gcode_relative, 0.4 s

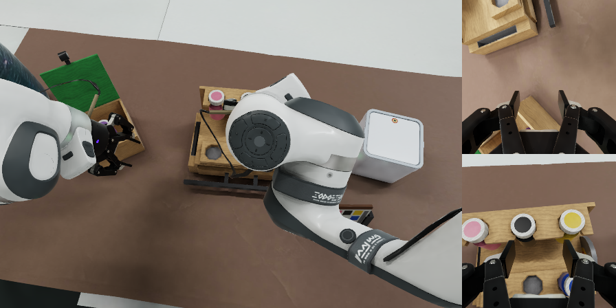R 563 4 221, 66 -1 -75, -5 -100 -3, 59. L 456 294 125, 24 -32 -92, -93 20 -31, 56. Camera 181 24 777, 42 4 -91, 13 -99 1

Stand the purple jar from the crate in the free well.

T1 G91 G1 X-19.2 Y-94.7 Z6.1 A0.2 B3.3 C-2.5 S59.4
T2 G91 G1 X24.0 Y31.1 Z0.1 A22.3 B-5.4 C-8.2 S55.6
